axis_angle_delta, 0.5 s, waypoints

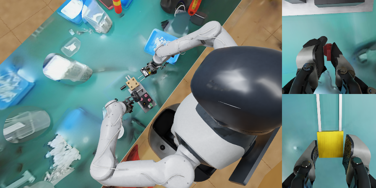R 424 -160 13, 11 41 -90, 97 -25 1, 39. L 349 133 93, -11 -38 -92, -96 27 0, 5. Camera 215 203 1179, 12 -16 -98, -77 -63 1

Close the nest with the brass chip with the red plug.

right position: -0.2 -0.1 -0.2; rotation: -0.64 0.76 0.09 0.3; gripper: 2.6
left position: -6.0 -7.5 0.0; rotation: -0.13 0.09 0.99 5.6; gripper: 0.0
